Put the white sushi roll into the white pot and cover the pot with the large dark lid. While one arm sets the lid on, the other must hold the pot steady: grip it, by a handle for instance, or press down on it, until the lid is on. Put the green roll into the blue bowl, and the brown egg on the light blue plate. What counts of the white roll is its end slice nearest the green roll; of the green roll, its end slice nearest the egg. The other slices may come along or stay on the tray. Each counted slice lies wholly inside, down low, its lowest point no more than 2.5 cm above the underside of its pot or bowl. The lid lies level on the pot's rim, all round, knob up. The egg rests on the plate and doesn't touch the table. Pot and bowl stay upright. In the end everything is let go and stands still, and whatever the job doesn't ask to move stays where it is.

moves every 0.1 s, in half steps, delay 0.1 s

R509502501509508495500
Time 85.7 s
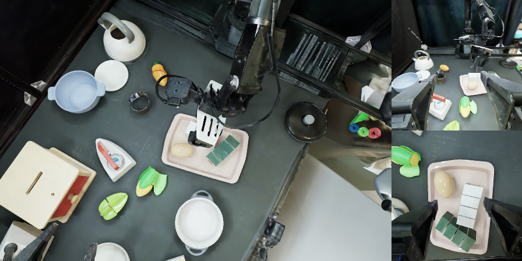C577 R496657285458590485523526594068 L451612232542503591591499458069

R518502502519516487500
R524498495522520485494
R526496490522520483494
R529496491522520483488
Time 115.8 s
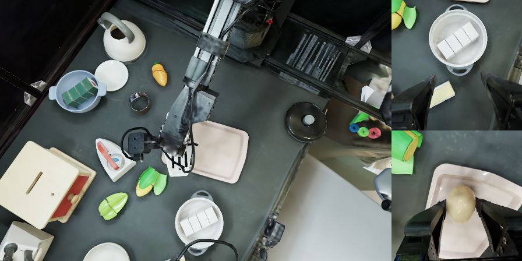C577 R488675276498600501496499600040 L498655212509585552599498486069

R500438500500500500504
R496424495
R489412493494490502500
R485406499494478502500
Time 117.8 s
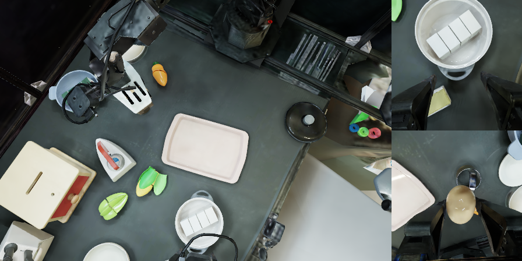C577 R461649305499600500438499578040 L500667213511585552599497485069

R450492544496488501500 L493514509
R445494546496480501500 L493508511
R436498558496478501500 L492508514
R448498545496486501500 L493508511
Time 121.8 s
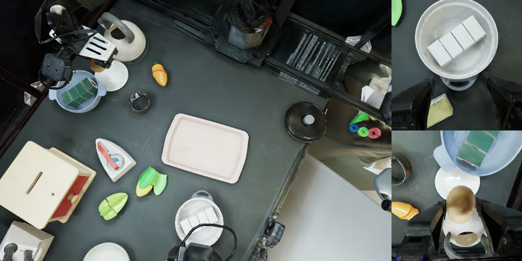C577 R435659331498600497411500545040 L500669216509585552599498486069

R510568503
R510568503
R510560503
R510554503
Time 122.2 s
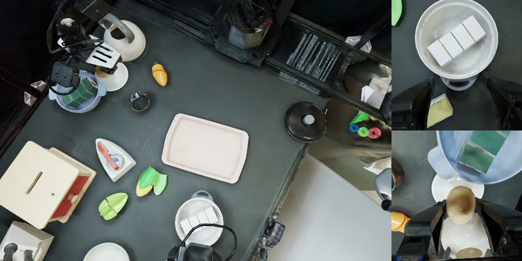C577 R435668331498600497411500545040 L500669216509585552599498486069

R511540502
R510532503
R511522502500500496520
R511516502500498496520
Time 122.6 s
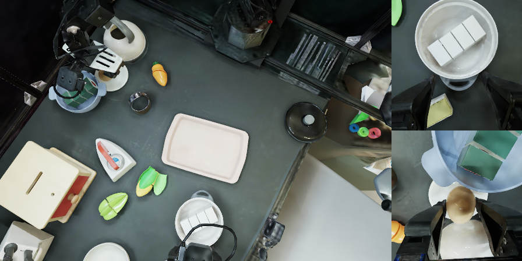C577 R435672331498600497411500546043 L500669216509585552599498486069

R511512502500500496513
R510512505
R510510505
R512510504
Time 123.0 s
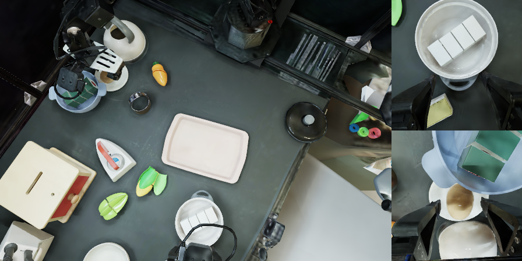C577 R435673331498600497411500545059 L500669216509585552599498486069

R511510502
R511472502
R512436504
R513394500501510497500
R514374497501520497500
R537402490501526497500
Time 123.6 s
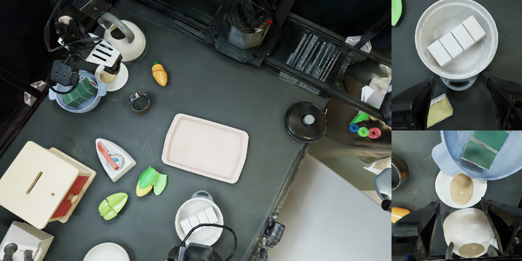C577 R437659331502600498414503550059 L500669216509585552599498486069

R560434484503526497500
R571458480503522497500
R585482475504518494500
R589494475504518494500
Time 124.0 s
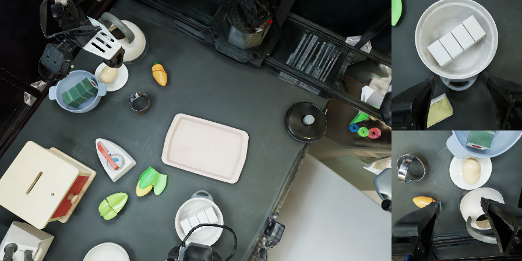C577 R445650330503600498422503563059 L500669216509585552599498486069

R592502476504518494500
R566504482502510495500
R564506483500510496500
R575508483502516495500
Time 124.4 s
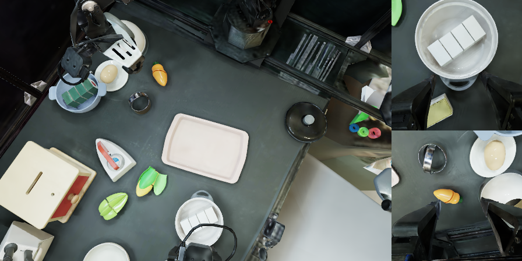C577 R458649326505600499430504572059 L500669216509585552599498486069

R588506478502518495500
R566506482503510497500
R566508482502510495500
R575510483502514495500
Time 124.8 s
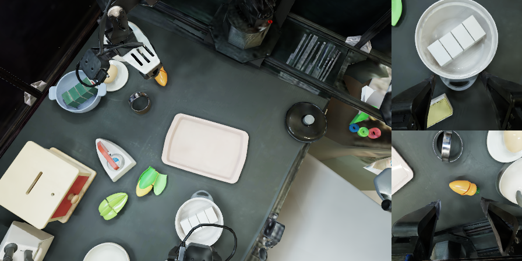C577 R468649323507600499438505578059 L500669216509585552599498486069

R588510478502518495500
R565508484503510497500
R565508486502510495500
R575510485504514494500
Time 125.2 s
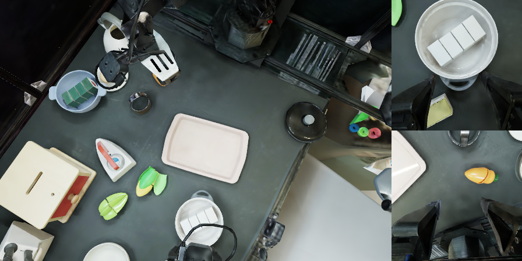C577 R479649320508600499446505584059 L500669216509585552599498486069

R589510482504518494500
R565510486502510495500
R564512489504510494500
R572512488504514494500
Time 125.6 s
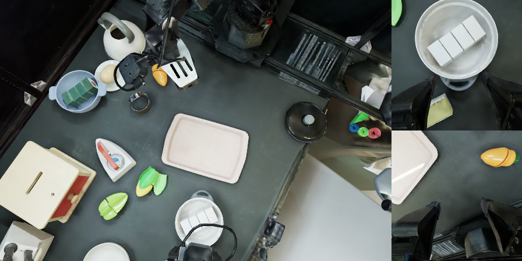C577 R491649317510599499456506590059 L500669216509585552599498486069

R590512483504516494500
R564510489504510494500
R563512491504510494500
R573514490504514494500
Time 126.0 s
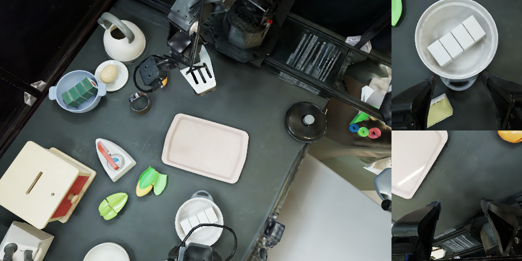C577 R503649314512599498466506594059 L500669216509585552599498486069

R589514486506516493500
R565512491504508494500
R564512493505510496496
R571512490505514496500
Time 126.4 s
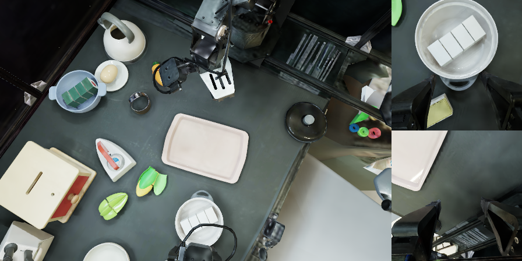C577 R514649311514599497476506597058 L500669216509585552599498486069

R587514487506516493500
R562514494507508495500
R563514496507508495500
R570514493507514495500
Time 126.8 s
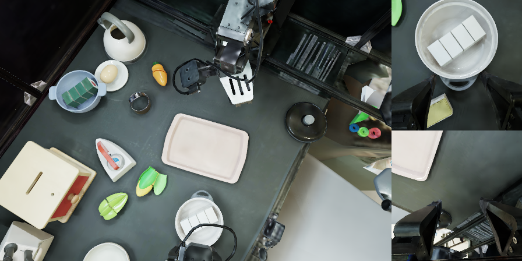C577 R525650308516599497485506599056 L500669216509585552599498486069

R586514491507516495500
R561514497506508498500
R561514497506510498500
R568516494507514495500
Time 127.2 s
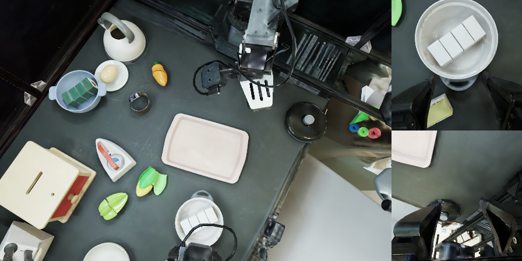C577 R536650306517598496494505600056 L500669216509585552599498486069

R585516492507516495500
R559516497506508498500
R560514495506508498500
R567514490507514497500
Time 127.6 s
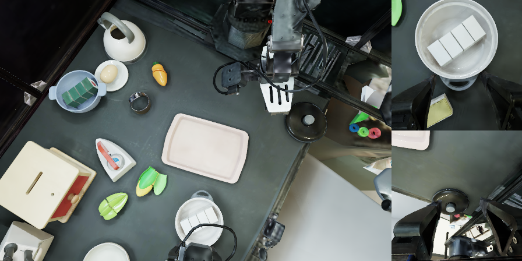C577 R547650303519598495504505600056 L500669216509585552599498486069

R582514486507516497500
R559512493504508499500
R559512491504510499500
R565512486504514499500
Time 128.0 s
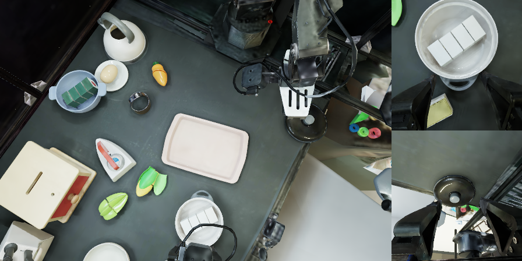C577 R558651301521598494514503599056 L500669216509585552599498486069

R574512487506514498500
R559512491504508499500
R541522495504508500500
R531532497504510500500
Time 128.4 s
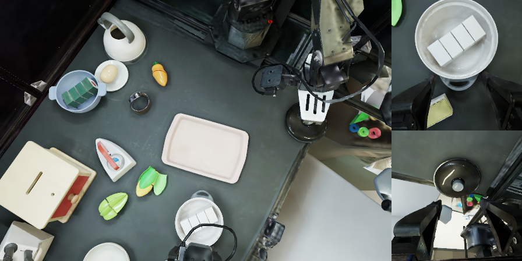C577 R568651298522597493524501597056 L500669216509585552599498486069

R527536498504510500500
R522534500504508500500
R517532506504506500500
R514530510504504500500
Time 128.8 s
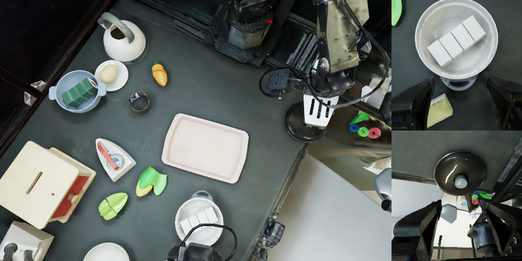C577 R573655296523597491531502595056 L500669216509585552599498486069

R513530512505502502500
R513530512507502502500
R512532515507502502500
R509528514507502502500
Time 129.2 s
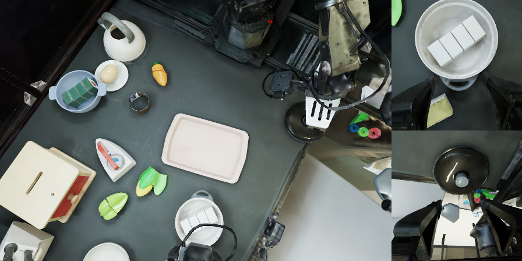C577 R575657295524597490534501594056 L500669216509585552599498486069

R507524514505500502500
R504522516506500504500
R502520516506498504500
R500518517508498504500
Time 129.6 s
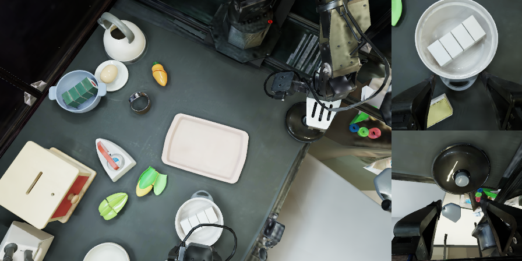C577 R576658295524596490535501594056 L500669216509585552599498486069

R500518517506498504500
R499518515506498504500
R499518515506498504500
R500518517506496504500
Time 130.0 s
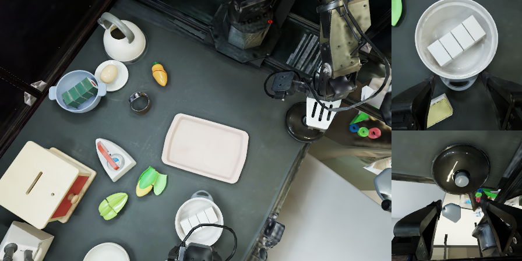C577 R575658295524597490536501593056 L500669216509585552599498486069

R500518517506496504500
R500518517506496504500
R500518517506496504500
R500518517506496504500
R500518517506496504500
R503538518506496504500
R504554518
R502562512
R502564510
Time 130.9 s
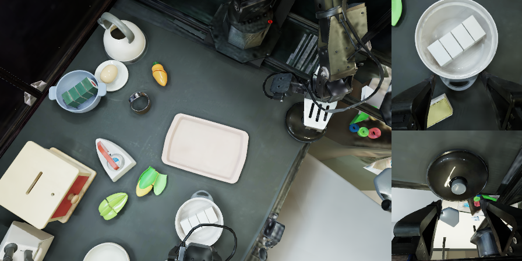C577 R576665297523597492535500594056 L500669216509585552599498486069

R501556508
R500546506
R500534506
R500524506
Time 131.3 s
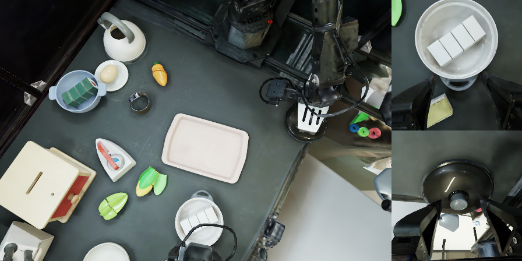C577 R576673297523597492535500594056 L500669216509585552599498486069

R500516506502500499495 L500500500500500500495
R500510506502500499495 L500500500500500500495
R496510508503500501490 L502500499500500500490
R496510506503500501490 L500500500500500500490
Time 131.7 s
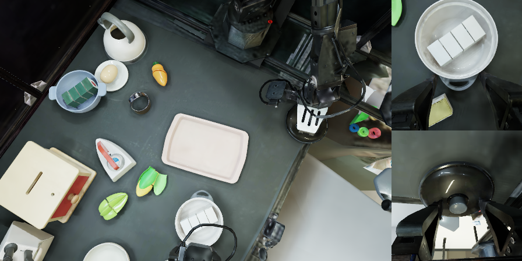C577 R577673297524597491535500594051 L500669216509585552599498486063

R496510506503500501490 L500498500500500500490
R494510507503500501490 L501500502500500500490
R492512507503498503490 L500500500500500500495
R494510507503498503490 L500498500500500500495
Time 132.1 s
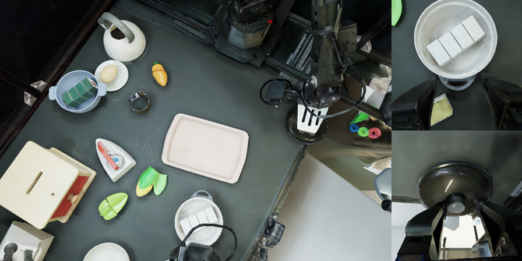C577 R577673297524597491535500594037 L500669216509585552599498486061

R493512509503498503490 L500500500500500500495
R493512509503498503490 L500500500500500500505
R493512511503498503490
R495512510503498503490
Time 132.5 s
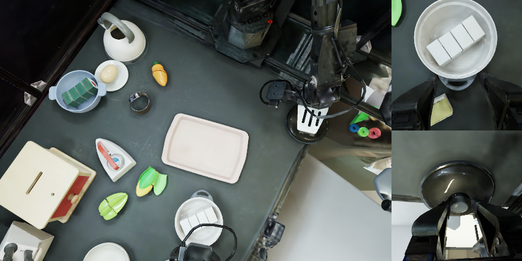C577 R577673296524596490536501593027 L500669216509585552599498486061

R496512512503498503490
R496512512505498502490
R494512513505498502495
R496512512505498502495
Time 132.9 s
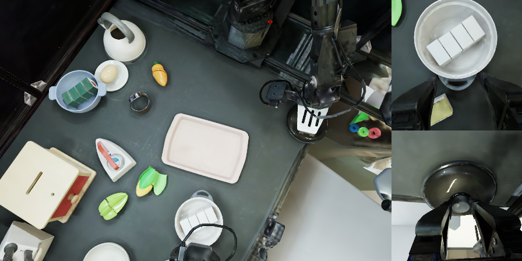C577 R577673296524597490536501593024 L500669216509585552599498486061

R496482512505498502495
R496452512505498502505
R496446508
R499430496498506501500
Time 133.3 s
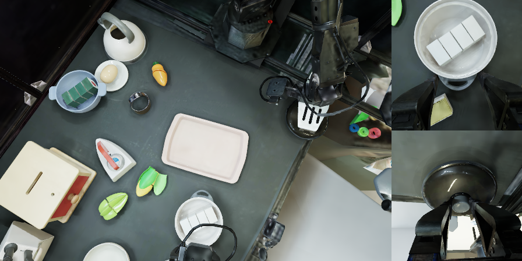C577 R576668299523597494534498594024 L500669216509585552599498486061

R497422493498512501500
R497416493497514499500
R482426479497518499500
R465436464498526501500
